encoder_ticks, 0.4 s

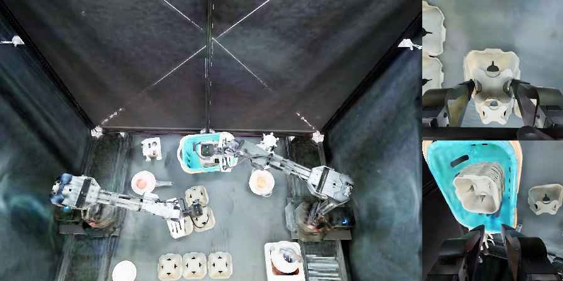R joints -27 4 0 1 55 -31, 214 -31 223, 22 44 -87, -97 -2 -26, 23. L joints -6 3 23 -1 59 -24, -44 116 96, -1 -9 -100, 96 29 -4, 54. Camera -223 -3 1254, 44 -1 -90, 2 -100 2
1735,2096,2052,2057,2672,1695,23,1977,2078,2309,2035,2722,1777,54

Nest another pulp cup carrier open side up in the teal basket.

1823,1886,2390,2098,2274,1784,22,2012,1841,2428,2036,2488,1890,21
